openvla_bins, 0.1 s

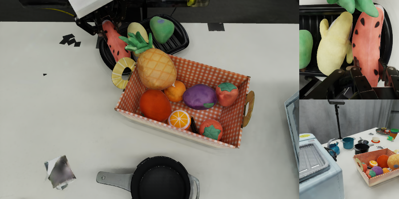R -102 -175 625, 20 52 83, -86 51 -11, 33. Camera 555, 0 -45 -89

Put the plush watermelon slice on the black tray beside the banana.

128 128 129 128 128 128 0
